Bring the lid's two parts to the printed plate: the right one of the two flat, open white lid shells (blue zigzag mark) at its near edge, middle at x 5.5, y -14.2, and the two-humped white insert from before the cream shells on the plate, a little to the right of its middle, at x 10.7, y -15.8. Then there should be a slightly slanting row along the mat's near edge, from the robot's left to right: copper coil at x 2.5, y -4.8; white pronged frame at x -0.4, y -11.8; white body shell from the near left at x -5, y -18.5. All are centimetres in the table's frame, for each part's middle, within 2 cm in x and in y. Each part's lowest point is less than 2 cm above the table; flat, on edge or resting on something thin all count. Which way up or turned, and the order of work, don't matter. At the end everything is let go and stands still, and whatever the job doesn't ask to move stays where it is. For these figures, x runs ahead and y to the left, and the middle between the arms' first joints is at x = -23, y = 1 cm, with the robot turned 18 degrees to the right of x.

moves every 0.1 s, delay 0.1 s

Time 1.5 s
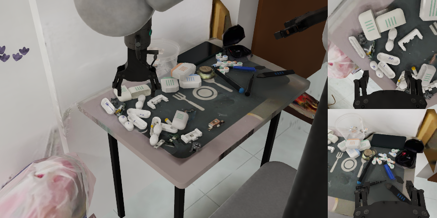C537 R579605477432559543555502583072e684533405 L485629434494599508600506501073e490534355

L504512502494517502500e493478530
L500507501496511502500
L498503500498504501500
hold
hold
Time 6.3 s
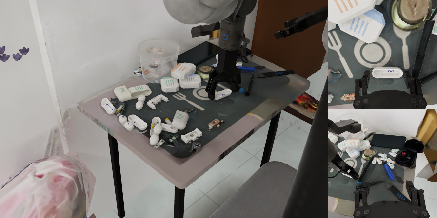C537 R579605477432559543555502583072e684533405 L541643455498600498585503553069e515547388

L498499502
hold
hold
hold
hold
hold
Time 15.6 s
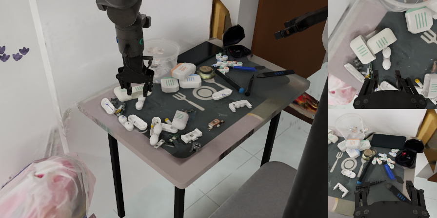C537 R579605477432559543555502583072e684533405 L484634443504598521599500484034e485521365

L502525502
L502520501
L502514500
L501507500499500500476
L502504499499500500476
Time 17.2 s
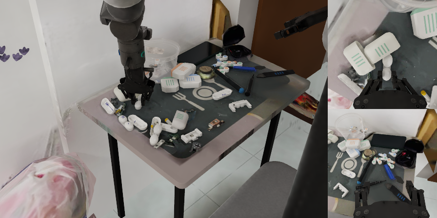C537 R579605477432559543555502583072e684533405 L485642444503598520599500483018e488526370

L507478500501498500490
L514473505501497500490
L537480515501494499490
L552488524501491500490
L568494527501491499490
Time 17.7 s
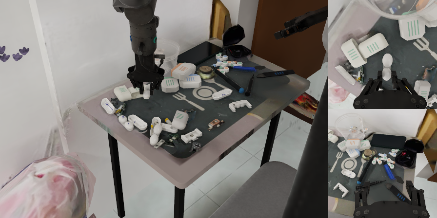C537 R579605477432559543555502583072e684533405 L493634446500598520600501492018e487525367

L569495528501491498490
L568496527501490498490
L567496527501490498490
L556503522501493498490
L541511517501494499490
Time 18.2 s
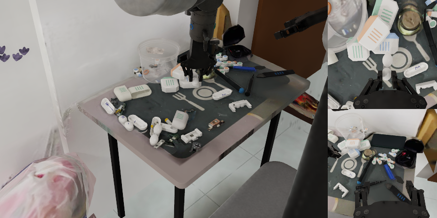C537 R579605477432559543555502583072e684533405 L525632459498598520600501509018e499539375

L519521508500496500490
L509526503
L499521499
L499514499
L500506501501499500514
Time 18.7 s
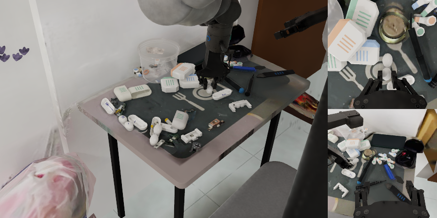C537 R579605477432559543555502583072e684533405 L532642462497598520599500513018e506544381

L500502501501499500512e503504498
L500501500500500500510
hold
hold
hold
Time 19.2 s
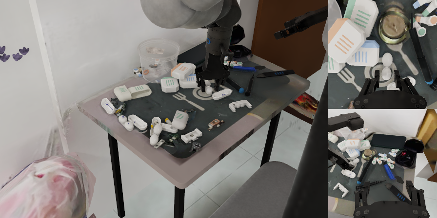C537 R579605477432559543555502583072e684533405 L532643462497598520599500513030e507545380

hold
L500493500
L500487499
L499477497500501500500
L499470495500502500500
L499475487499509500500
L500483480498515501500
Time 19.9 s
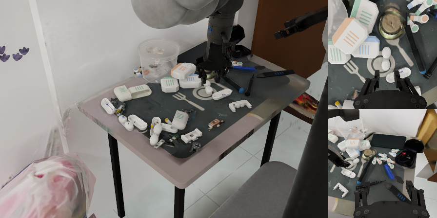C537 R579605477432559543555502583072e684533405 L533634460498598520600500510030e503543378

L498494470497521502500
L500500465497526502500
L498504461496527502506e476469496
L498503461495527502506e477464502
L495502462496528503506
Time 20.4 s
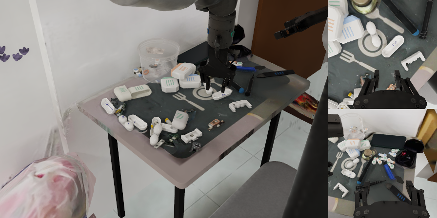C537 R579605477432559543555502583072e684533405 L534632444504599514595501469033e494533373

L496503461496528503500
L497503464496525502500
L498502468496522502500
L497501478497515501500
L499501486498509501500
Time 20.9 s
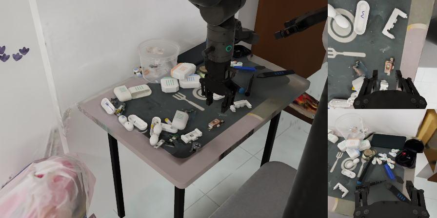C537 R579605477432559543555502583072e684533405 L533633428505600506573500432037e487520375

L499500494500504501500
L501500497e500495504
Le500495504
hold
hold
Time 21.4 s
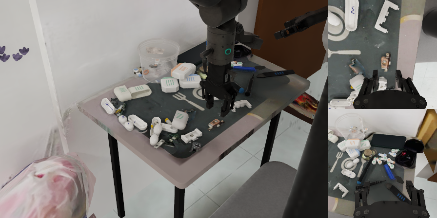C537 R579605477432559543555502583072e684533405 L533633425505600505569500428037e487517377

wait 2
L500506500
L500512499
L500520498
L501525497
L501520498
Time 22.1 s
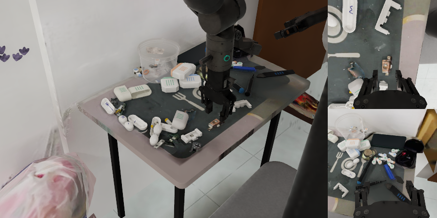C537 R579605477432559543555502583072e684533405 L533638425505600506569501428037e488519378

L501514498
L500507500499500500473
L500504498499500500473
L500501499500500500482e500505495
L500501499500500500493e500504495
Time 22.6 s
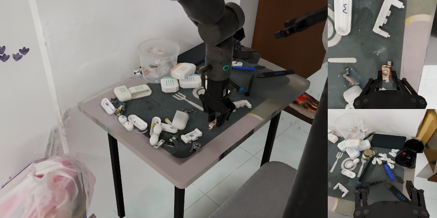C537 R579605477432559543555502583072e684533405 L533643425505600505569500428018e490522379

L500501498500499500492
L500501498499500500492
hold
hold
hold
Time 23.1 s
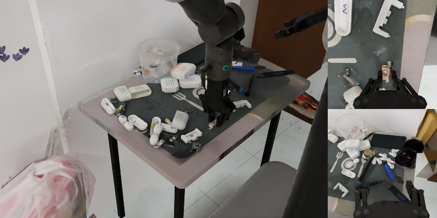C537 R579605477432559543555502583072e684533405 L533643425505600505569500428018e490523378

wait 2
L500497499
L500493498
L501488502500498500490
L501484507501495500490
L506488514502490500490
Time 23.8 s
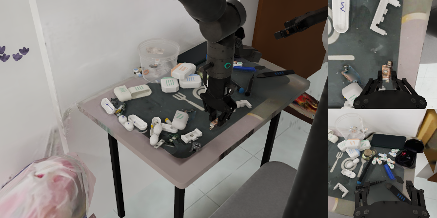C537 R579605477432559543555502583072e684533405 L533641424505600503570499429018e490523378

L509494517501486500490
L511501515501488499490
L510504514501491499490
L505507507500495500490
L502509504e504501508
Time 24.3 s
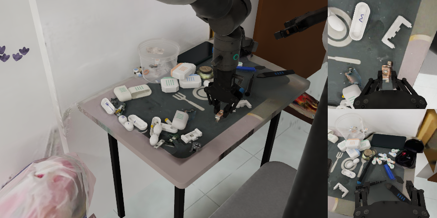C537 R579605477432559543555502583072e684533405 L537640430504600505582500442018e492528377

L500508503e502497508
L498506503
L498503503501499500514
L499501503501499500513
L500500502501500500511
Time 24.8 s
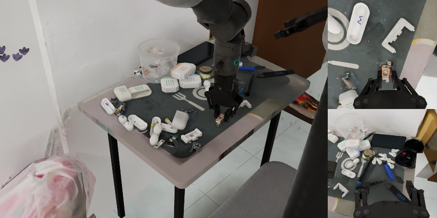C537 R579605477432559543555502583072e684533405 L537643431504600505582500443023e493529379

Le499496503
Le499496503
hold
hold
hold
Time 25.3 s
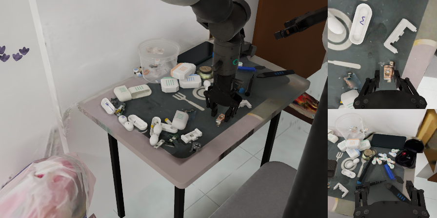C537 R579605477432559543555502583072e684533405 L537643431503600506582500443029e493527379

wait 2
L502492500
L501484500
L497473501501497500500
L495467503502495500500
L493475503502487500505
L490484502503479501505e495503482
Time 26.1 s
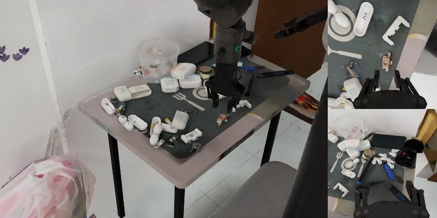C537 R579605477432559543555502583072e684533405 L536634430503600506586500448031e490525376

L489494499502473501508e498509480
L488498500503471502506
L488500499503470501508
L489500497503470501506
L487500499503469501508
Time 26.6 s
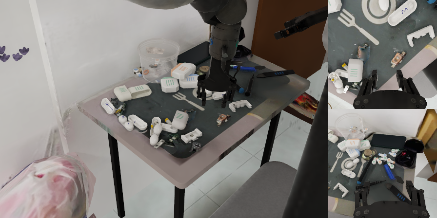C537 R579605477432559543555502583072e684533405 L530631429496599509600504495041e489530366

L488500498502469501506
L487500498502469501509
L487500498503469501506
L487500498503469502508
L487500497502470502506
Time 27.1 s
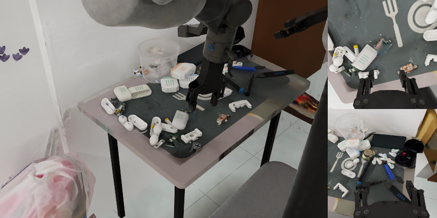C537 R579605477432559543555502583072e684533405 L524632428488599509587506549053e492536359

L488500497502470501509
L486500498502469501506
L486500497502469502508
L486500498502469502506
L489500498502471501508e501501503
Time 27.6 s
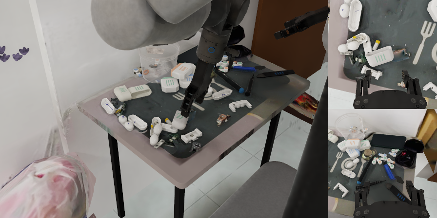C537 R579605477432559543555502583072e684533405 L517632426481598504548506587065e495541356

L488500498502473501505e499498504
L489499500502482502500
L493499501501488501500
L497499501501494500500
L498499501e498497502
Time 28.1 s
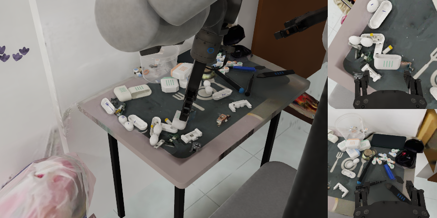C537 R579605477432559543555502583072e684533405 L513633425479598500516504599070e495541357

Le497496502
L497498501
L498498501
L498498501
L498499501
L499499501
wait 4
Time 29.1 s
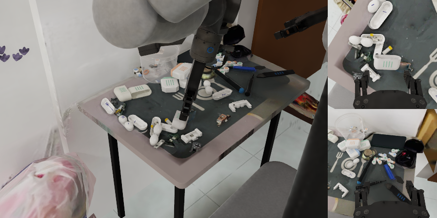C537 R579605477432559543555502583072e684533405 L513632425479598500515503599070e495541358

L499503501499502500500
L498506501498503501500
L496511502496505501500
L495515503495507501500
L495516502497505501500e501498512
L497515500e500499508
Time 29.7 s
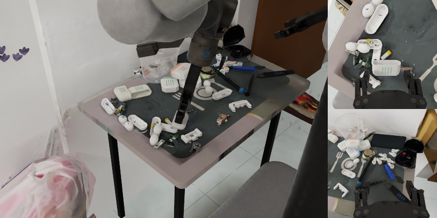C537 R579605477432559543555502583072e684533405 L511637426478597497522508597070e496541361

L497512499
L498510499
L501507498499501499481
L502504497499501499481
L503502499500501500487
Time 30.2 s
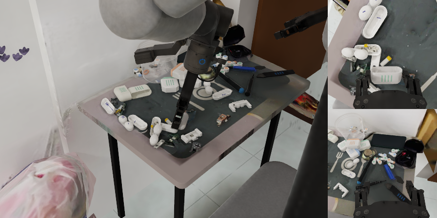C537 R579605477432559543555502583072e684533405 L510641426477597496523509597063e496541363

L502502499500500500491
L502502499500500499491
L503502499500500499491
L502502498
L501502498
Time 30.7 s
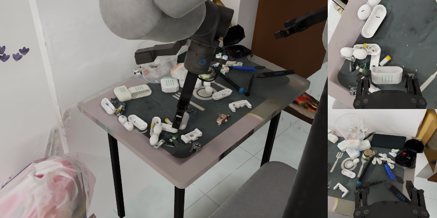C537 R579605477432559543555502583072e684533405 L510641426478597497523508597061e496541363

L501502498
L501502498
L501502498
L502495498
L503488498
L509480504500503500490
L514475510500505500490
L533482520501513498490
L548492527501519496490
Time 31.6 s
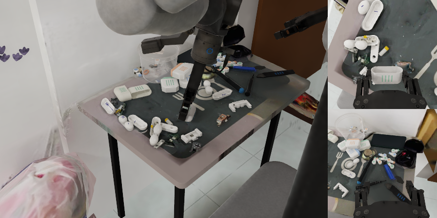C537 R579605477432559543555502583072e684533405 L515634428478598497528509595061e496540365

L557498530501522496490
L555499531501521497490
L556499530501522496490
L555499531501522496490
L555499530501521497490
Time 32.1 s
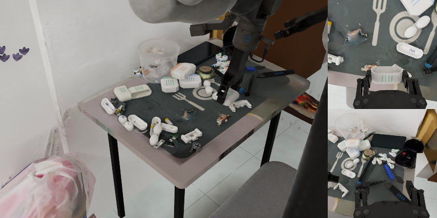C537 R579605477432559543555502583072e684533405 L544633442486599505562505578061e504543380

L556499530501521497490
L550503527500519497490
L543507523500517497490
L524516513500509498490
L508523504
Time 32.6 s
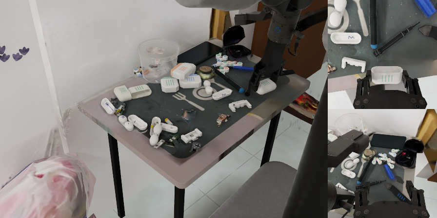C537 R579605477432559543555502583072e684533405 L568635455495599509584500554061e518544394

L498520499
L500512499e507508496
L500505501500501500514e505507496
L501502500500500500512
L500501500500500500509
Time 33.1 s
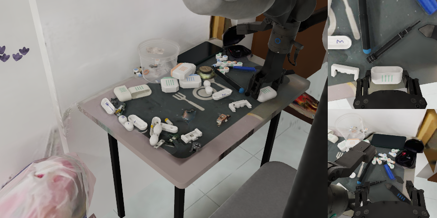C537 R579605477432559543555502583072e684533405 L569642455495599509585500552066e522546394

hold
hold
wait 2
L500493500
L500487500
L498476499500501500500
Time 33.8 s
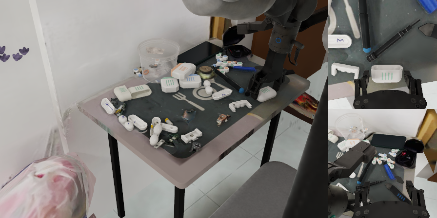C537 R579605477432559543555502583072e684533405 L569641455495599509585500552071e521546394

L495468497500502500500
L487465494501506500500
L480467490501510500500
L480476490501509500500
L486484494501506500500
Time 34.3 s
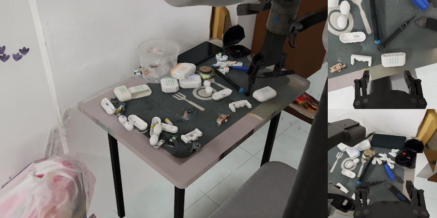C537 R579605477432559543555502583072e684533405 L564626451496599509590500544071e512541391

L493492497
L497496499
hold
hold
hold
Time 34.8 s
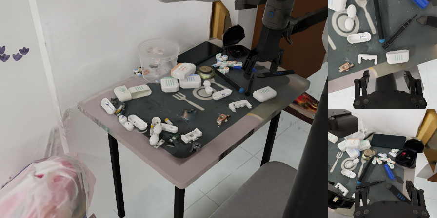C537 R579605477432559543555502583072e684533405 L562623450496599510592500540071e508539390

hold
hold
hold
hold
hold
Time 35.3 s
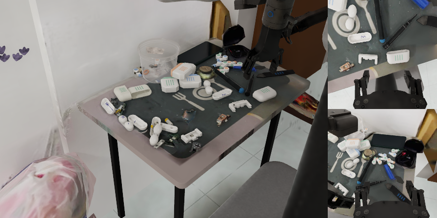C537 R579605477432559543555502583072e684533405 L562623450496599510592500540071e508539390

hold
hold
hold
hold
hold
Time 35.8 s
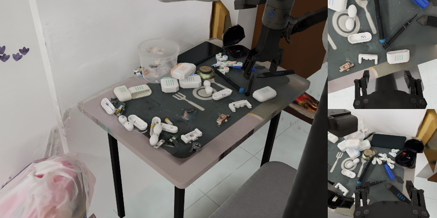C537 R579605477432559543555502583072e684533405 L562623450496599510592500540071e508539389

done
